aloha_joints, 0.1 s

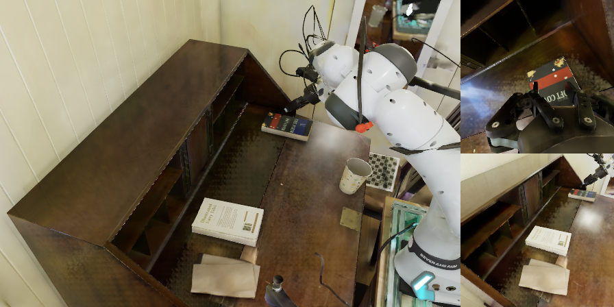R joints -2 52 -60 -106 102 110 96, 530 -473 72, 68 12 -72, -25 -89 -38, 55. Camera 315 693 901, 27 -69 -67, -93 -37 0
[-0.029, 0.902, -1.051, -1.845, 1.786, 1.911, 1.674, 0.62]

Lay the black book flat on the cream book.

[-0.071, 0.806, -1.043, -1.981, 1.839, 1.825, 1.752, 0.62]
